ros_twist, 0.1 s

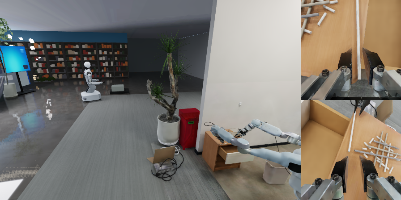R 675 109 459, 16 72 -68, 86 25 46, 18. L 678 282 398, 14 -56 -82, -99 -11 -10, 15. Camera -629 1500 1481, 93 -20 -32, -22 -98 0

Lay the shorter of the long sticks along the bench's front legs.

right_twist: {linear: {x: 0.000, y: 0.000, z: 0.000}, angular: {x: 0.00, y: 0.00, z: 0.00}}
right_gripper: {position: 0.019}
left_twist: {linear: {x: -0.004, y: 0.006, z: -0.035}, angular: {x: 0.06, y: 0.02, z: -0.01}}
left_gripper: {position: 0.016}
